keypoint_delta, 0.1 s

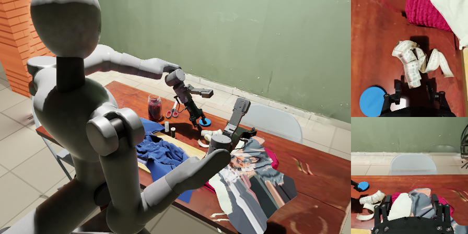R 245 652 826, 47 30 83, 87 1 -50, 70. L 122 830 1075, 51 81 -30, -51 0 -86, 45. Camera 891, 0 59 81, 100 0 0

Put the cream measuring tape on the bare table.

L502506498498500496502500504
